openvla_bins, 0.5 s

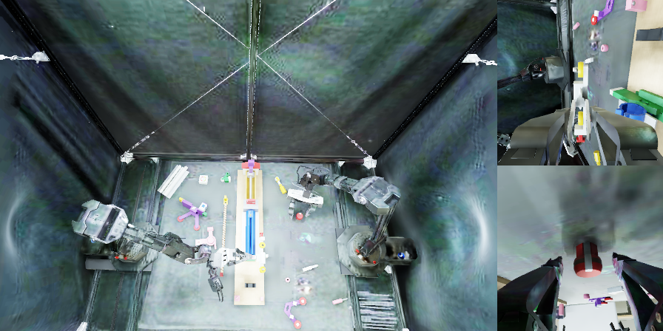R 226 210 1225, -15 81 57, 96 25 -10, 51. L -3 337 1019, 90 21 38, -44 40 81, 21. Camera 1216, 2 -45 -89

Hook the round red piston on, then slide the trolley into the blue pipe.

127 130 129 128 128 128 217 128 128 128 128 128 128 0
